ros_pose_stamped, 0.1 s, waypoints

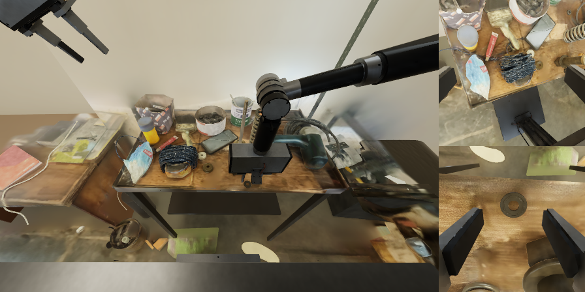R 400 -107 50, 6 -1 -100, 0 100 -1, 43. L 523 290 390, 29 -35 -89, -24 -93 29, 82. Base. Head 0 48. Camera 144 -2 496, 67 0 -74, 0 -100 0
right_pose: {position: {x: 0.4001, y: -0.1070, z: 0.0502}, orientation: {x: -0.002, y: 1.000, z: -0.004, w: 0.031}}
right_gripper: {position: 0.0427}
left_pose: {position: {x: 0.5233, y: 0.2898, z: 0.3898}, orientation: {x: 0.967, y: -0.098, z: 0.167, w: 0.164}}
left_gripper: {position: 0.0817}
base: {forward: 0.0000, left: 0.0000, turn_left: 0.000}
head: {pan: 0.000, tilt: 0.837}

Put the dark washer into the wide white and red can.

right_pose: {position: {x: 0.4021, y: -0.1070, z: 0.0482}, orientation: {x: -0.002, y: 1.000, z: -0.003, w: 0.030}}
right_gripper: {position: 0.0419}
left_pose: {position: {x: 0.5241, y: 0.2899, z: 0.3903}, orientation: {x: 0.967, y: -0.096, z: 0.169, w: 0.166}}
left_gripper: {position: 0.0818}
base: {forward: -0.0001, left: -0.0001, turn_left: 0.000}
head: {pan: 0.000, tilt: 0.833}
